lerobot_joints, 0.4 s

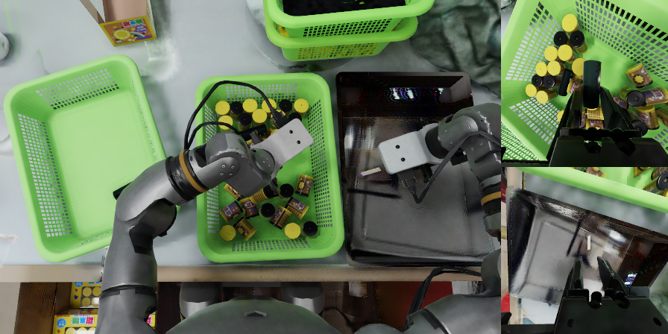R joints -75 -78 80 27 22 -21 81, 281 -261 120, -5 17 -98, 96 28 0, 22. L joints -73 19 -50 9 -101 80 53, 304 -37 82, 40 -25 -88, -78 -60 -18, 23. Camera 145 9 708, 21 -1 -98, 0 -100 1
{"right_j1.pos": -74.9, "right_j2.pos": -78.3, "right_j3.pos": 79.8, "right_j4.pos": 27.1, "right_j5.pos": 22.4, "right_j6.pos": -21.5, "right_j7.pos": 81.3, "right_grip.pos": 27, "left_j1.pos": -72.9, "left_j2.pos": 19.2, "left_j3.pos": -49.9, "left_j4.pos": 9.5, "left_j5.pos": -101.2, "left_j6.pos": 80.2, "left_j7.pos": 52.6, "left_grip.pos": 28}

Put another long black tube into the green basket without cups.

{"right_j1.pos": -74.9, "right_j2.pos": -78.3, "right_j3.pos": 79.8, "right_j4.pos": 27.1, "right_j5.pos": 22.4, "right_j6.pos": -21.5, "right_j7.pos": 81.3, "right_grip.pos": 28, "left_j1.pos": -73.2, "left_j2.pos": 19.2, "left_j3.pos": -49.7, "left_j4.pos": 9.5, "left_j5.pos": -101.7, "left_j6.pos": 80.3, "left_j7.pos": 53.0, "left_grip.pos": 0}
